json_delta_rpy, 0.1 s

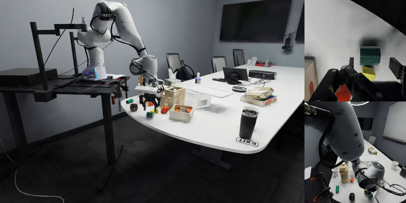R 472 -343 51, -1 1 -100, -97 24 1, 69. Camera 612 -1441 490, -11 94 -32, 99 11 0

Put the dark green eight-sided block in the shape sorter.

{"arm": {"position": {"x": -1.9, "y": 1.5, "z": -0.4}, "grip": 0.75}}
